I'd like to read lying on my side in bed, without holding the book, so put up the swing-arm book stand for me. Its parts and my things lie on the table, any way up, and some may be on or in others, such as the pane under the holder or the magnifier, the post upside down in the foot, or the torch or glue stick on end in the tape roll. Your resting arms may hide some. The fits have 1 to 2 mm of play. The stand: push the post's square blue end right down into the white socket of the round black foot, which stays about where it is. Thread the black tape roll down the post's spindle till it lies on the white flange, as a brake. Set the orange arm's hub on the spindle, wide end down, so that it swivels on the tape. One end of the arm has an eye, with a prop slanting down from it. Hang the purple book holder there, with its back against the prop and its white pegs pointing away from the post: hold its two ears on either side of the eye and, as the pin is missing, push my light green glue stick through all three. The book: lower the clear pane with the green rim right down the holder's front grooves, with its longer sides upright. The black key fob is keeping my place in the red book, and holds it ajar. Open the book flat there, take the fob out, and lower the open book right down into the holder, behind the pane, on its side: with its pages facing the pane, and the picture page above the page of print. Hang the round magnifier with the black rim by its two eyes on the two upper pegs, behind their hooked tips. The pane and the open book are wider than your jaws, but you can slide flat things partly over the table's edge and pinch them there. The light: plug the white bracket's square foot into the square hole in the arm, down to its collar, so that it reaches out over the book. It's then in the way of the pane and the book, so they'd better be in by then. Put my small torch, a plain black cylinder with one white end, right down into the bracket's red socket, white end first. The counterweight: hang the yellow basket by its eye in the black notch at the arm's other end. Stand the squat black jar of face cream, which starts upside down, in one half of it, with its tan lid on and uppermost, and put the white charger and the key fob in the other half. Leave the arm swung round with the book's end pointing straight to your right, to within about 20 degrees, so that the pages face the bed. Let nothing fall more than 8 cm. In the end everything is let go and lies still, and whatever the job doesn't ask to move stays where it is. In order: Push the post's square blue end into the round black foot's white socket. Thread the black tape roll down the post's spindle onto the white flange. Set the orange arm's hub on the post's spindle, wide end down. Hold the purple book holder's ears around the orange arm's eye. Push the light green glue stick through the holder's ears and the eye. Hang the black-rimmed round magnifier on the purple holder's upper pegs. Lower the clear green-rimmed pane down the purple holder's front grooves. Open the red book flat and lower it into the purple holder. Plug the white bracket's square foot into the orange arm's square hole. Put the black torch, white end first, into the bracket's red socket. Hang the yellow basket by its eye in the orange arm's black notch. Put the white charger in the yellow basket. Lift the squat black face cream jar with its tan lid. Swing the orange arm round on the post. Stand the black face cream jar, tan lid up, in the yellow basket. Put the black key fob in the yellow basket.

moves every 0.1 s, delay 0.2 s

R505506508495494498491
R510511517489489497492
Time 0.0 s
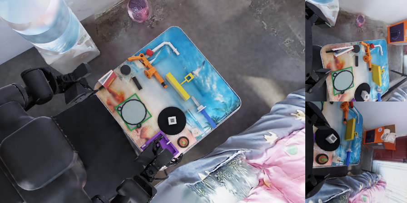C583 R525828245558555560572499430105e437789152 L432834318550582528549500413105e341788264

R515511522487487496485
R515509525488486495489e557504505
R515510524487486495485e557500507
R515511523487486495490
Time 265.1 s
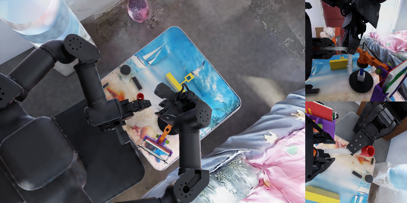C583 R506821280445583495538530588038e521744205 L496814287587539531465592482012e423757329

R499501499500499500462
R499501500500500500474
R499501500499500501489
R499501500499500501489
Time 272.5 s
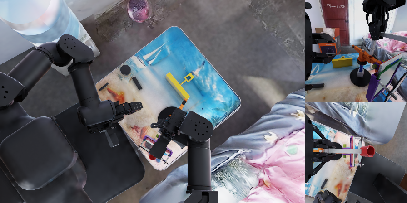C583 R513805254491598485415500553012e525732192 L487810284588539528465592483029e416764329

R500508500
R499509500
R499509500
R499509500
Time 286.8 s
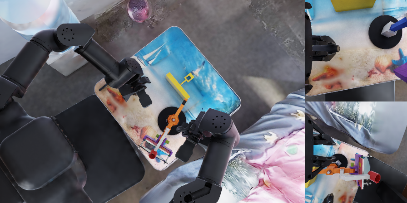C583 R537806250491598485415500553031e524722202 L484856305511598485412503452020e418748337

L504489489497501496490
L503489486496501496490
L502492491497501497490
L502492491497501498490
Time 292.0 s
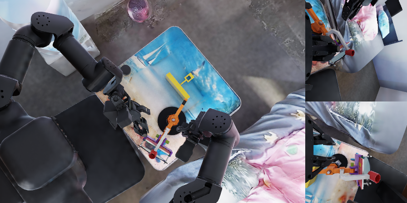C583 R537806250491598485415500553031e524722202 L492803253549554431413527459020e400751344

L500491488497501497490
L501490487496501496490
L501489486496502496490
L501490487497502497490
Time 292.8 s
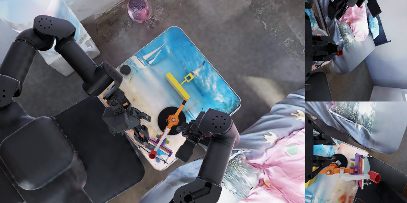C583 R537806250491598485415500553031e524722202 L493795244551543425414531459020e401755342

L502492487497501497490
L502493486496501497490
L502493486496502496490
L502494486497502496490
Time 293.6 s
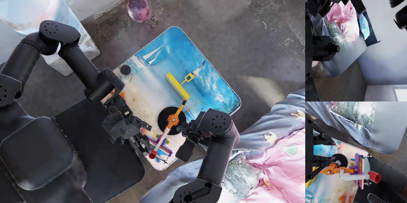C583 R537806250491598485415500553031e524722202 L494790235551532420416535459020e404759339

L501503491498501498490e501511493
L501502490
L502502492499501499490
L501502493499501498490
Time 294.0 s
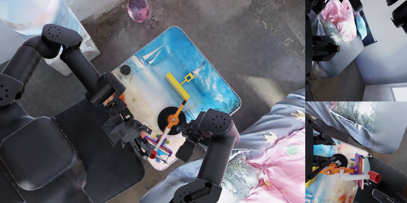C583 R537806250491598485415500553031e524722202 L495790231551528419416536460020e405762337

L500504493
L500503493499500499490
L501502494
L501502495499501499490
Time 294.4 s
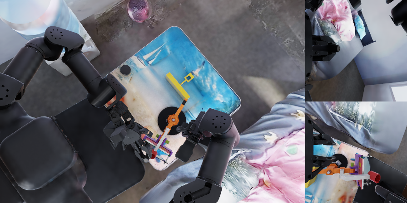C583 R537806250491598485415500553031e524722202 L495791229551526418416537460020e406764335

L500502495
L500503495499500500490
L500502494499500499490
L500502494
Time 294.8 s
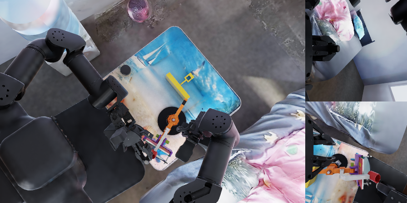C583 R537806250491598485415500553031e524722202 L496791227551525417416538460020e407765334

L500503495499501499490
L500502495
L500503495499501500490
L500502494
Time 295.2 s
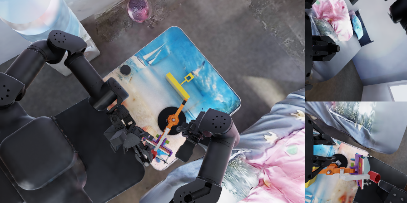C583 R537806250491598485415500553031e524722202 L496792225551523417417539460020e408766333

L500503495499500499490
L499501497
L499501499
hold
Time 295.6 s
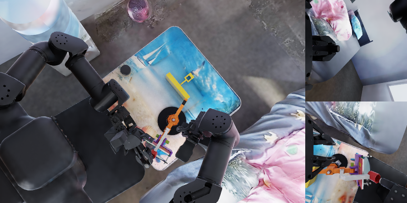C583 R537806250491598485415500553031e524722202 L496792223550521416417539460020e408767332

hold
L501502500
L502504501501501500490
L503506501
L503506502
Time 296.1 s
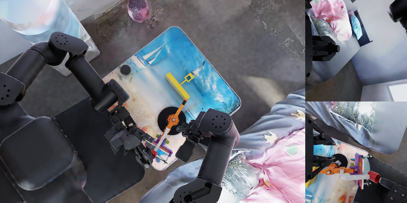C583 R537806250491598485415500553031e524722202 L496793224550522416417539460020e408768332

L502506502
L501507502
L501507502
L501507502
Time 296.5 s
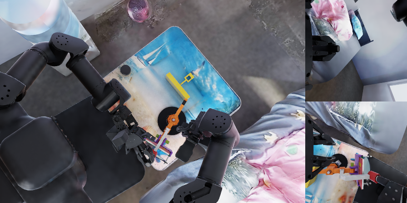C583 R537806250491598485415500553031e524722202 L497795225550522416417540461020e408768331

L501508502
L501509503
L501511504
L502513505
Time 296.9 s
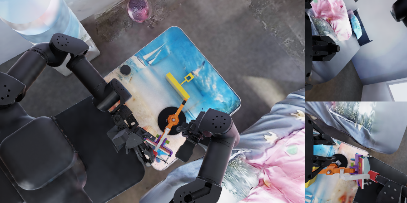C583 R537806250491598485415500553031e524722202 L497795225549520415417540461020e408768331

L502513505
L502515506502499502490
L502517507502499502490
L503518507502499503490
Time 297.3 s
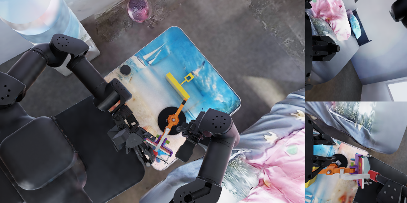C583 R537806250491598485415500553031e524722202 L498795224549519415417541462020e408769330

L503519508503498503490
L504521509503498503490
L504522510503498503490
L504524511503498503490
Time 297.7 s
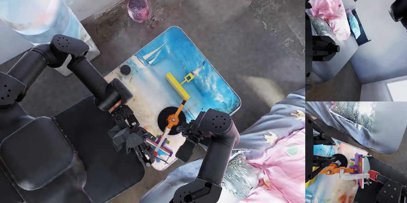C583 R537806250491598485415500553031e524722202 L498795224548518414417541462020e409769330

L504525512504497503490
L504524511504497504490
L504524511504497504490
L504524511504497504490
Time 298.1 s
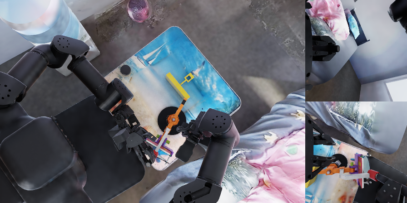C583 R537806250491598485415500553031e524722202 L498795224548516414417541462020e409770330

L503524511505497504490
L503524511505497504490
L503524511505497504490
L503524511505497505490
L503524511504497505490
L503523512504497504490
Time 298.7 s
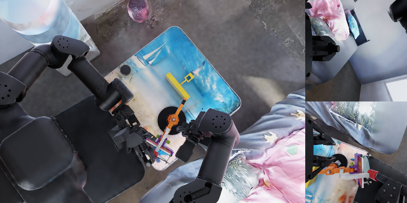C583 R537806250491598485415500553031e524723201 L498796224548516414417541462020e409770329

L503523512505497504490
L503524512505497504490
L503523512504497504490
L503523512504497504490
L500500500500500500490
hold
L500502501
L500502501
L500502501
R498504495506503502500
R495508490512506504500
R493511484515507505500
R491511485515506505500
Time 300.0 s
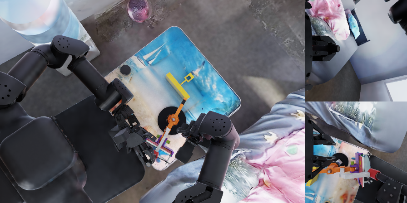C583 R537807249489599493417494556031e525724194 L498796224548517414417541462020e409770329

R491510485515506505500
R491510485515507505500
R492509486513507505500
R493508487511505504500
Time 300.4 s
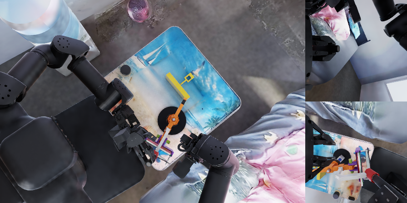C583 R534811244483597517424476560031e524729174 L498796225548517414417541462020e409770330

R495507490509504503500
R497505493504502502500
R497504495503502502500
R497503495505502502500
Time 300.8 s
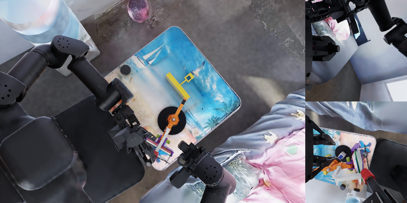C583 R532814240479593530429465560031e520731161 L498796224548517414417541462020e409770330

R497505492506503502500
R497505493506503502500
R497505493505503502500
R498503495503502501500
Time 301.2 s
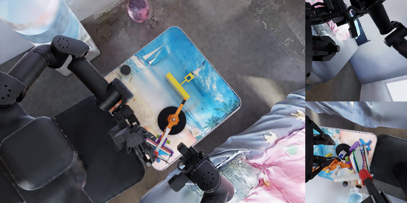C583 R531815238478590538431458560031e518731157 L498796224548517414417541462020e409770330

R499502496
hold
hold
hold
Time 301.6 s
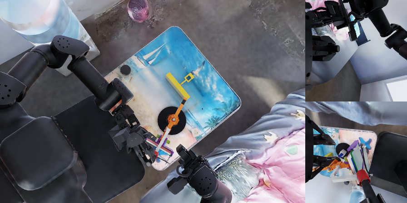C583 R530816237478589541433456560031e517731154 L498796224548517414417541462020e409770330

hold
L501500499501499502490
L502501499503498503490
L502498498503498503490
L502497498503498503490
L502498499
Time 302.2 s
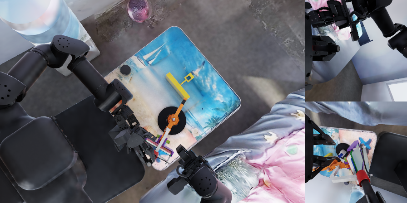C583 R530816237478589541433456560031e517731154 L498798225549523416416538461020e409769330

L502499500
L502501501
L502503501
hold
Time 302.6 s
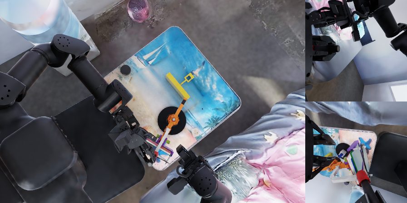C583 R530816237478589541433456560031e517731154 L499798225550524417416538461020e410768330

hold
hold
hold
hold
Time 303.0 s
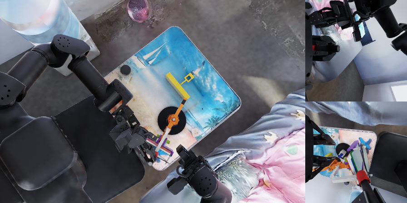C583 R530816237478589541433456560031e517731154 L499799225550524417416538461020e410769330

hold
L501501501
L501503502
L501505502
L500504501
L501503501
L501503502
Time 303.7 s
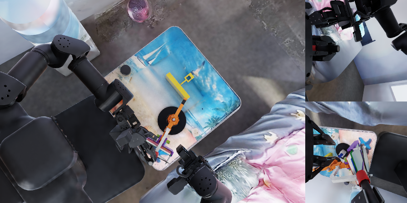C583 R530816237478589541433456560031e517731154 L500800225550524417416538461020e410769330

L501505502
L501504502
L501504502
L501504502
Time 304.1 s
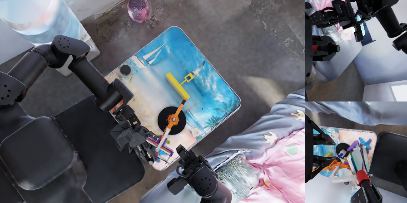C583 R530816237478589541433456560031e517731154 L500801226550524417416538461020e409769329

L501505502
L501504501
L500502501
L500502501
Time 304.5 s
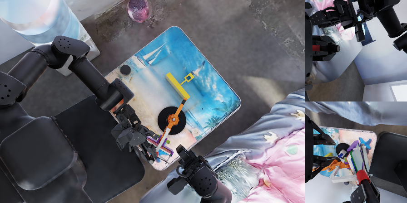C583 R530816237478589541433456560031e517731154 L500802226550523416416538461020e409770329

L500502501
L500502501
L500502501
L500502501
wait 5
L500501501500499501523
L500501501500499501523
L500500500500500500519
L500495498499500499506
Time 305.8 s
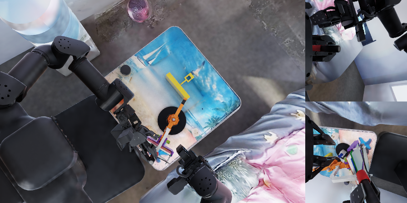C583 R530816237478589541433456560031e517731154 L500804227550525417416537460037e409770329

L500495498
L500495498
L500496498
L500496498
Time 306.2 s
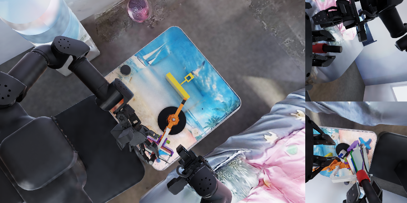C583 R530816237478589541433456560031e517731154 L500804227550525417416537460042e409770329

L500495498
L500495499
L500495499
L500495498
L500495498
L500495498
L500495498
L500495498
L500496499
L501497499
L501498500
L501498500
L501498500
L501498500
L501498500
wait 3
L497498505
L494497510
L493497513
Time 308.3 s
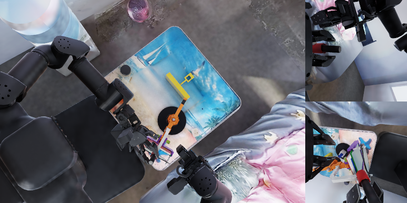C583 R530816237478589541433456560031e517731154 L500803227550524417416537460042e408770330

L495497509
L496499510
L496500513501500501500
L497502516
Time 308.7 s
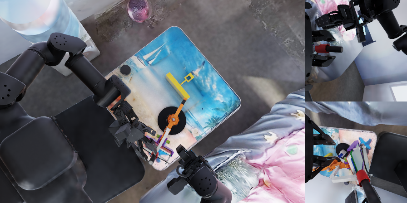C583 R530816237478589541433456560031e517731154 L498802231550524417416538460042e405768332

L497500515
L496501515500499501500
L497501513
L499503512501499502500
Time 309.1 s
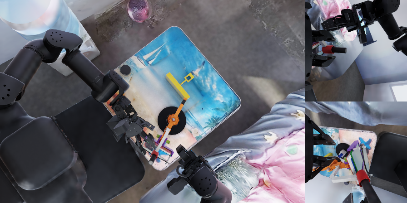C583 R530816237478589541433456560031e517731154 L496802237551525418416537460042e403767335

L502506513
L503507514501499502500e494502501
L503508516501498503500
L503508515501498502500
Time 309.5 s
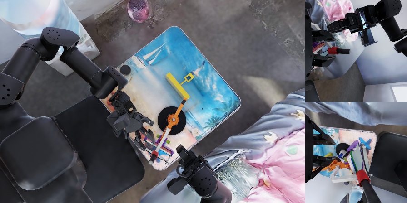C583 R530816237478589541433456560031e517731154 L497803242551527418416535459042e400766336

L503509515501498502500
L502509515501498503500
L502508513
L502508513501499502500
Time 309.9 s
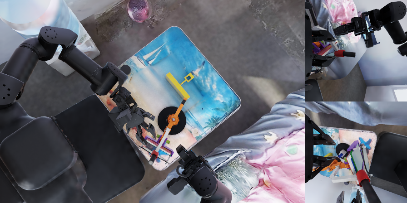C583 R530816237478589541433456560031e517731154 L498806247552529420416533457042e399766337

L503508514501498502500
L503508515
L503508515501498502500
L503509516501498502500
